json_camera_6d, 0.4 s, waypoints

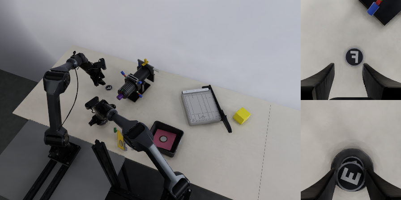R -276 104 1281, -26 33 91, 71 -57 41, 45. L -293 -124 1409, 42 42 81, 18 83 -53, 44. Camera 1154, 0 -58 -82
{"right": {"position": [-0.276, 0.104, 1.281], "rotation": [-0.656, -0.749, 0.091, 0.710, -0.571, 0.412], "gripper": 0.045}, "left": {"position": [-0.293, -0.124, 1.409], "rotation": [0.890, -0.368, -0.271, 0.183, 0.831, -0.526], "gripper": 0.044}}

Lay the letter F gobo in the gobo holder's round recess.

{"right": {"position": [-0.279, 0.103, 1.285], "rotation": [-0.658, -0.750, 0.072, 0.704, -0.579, 0.411], "gripper": 0.000}, "left": {"position": [-0.293, -0.109, 1.415], "rotation": [0.874, -0.366, -0.319, 0.136, 0.816, -0.562], "gripper": 0.044}}
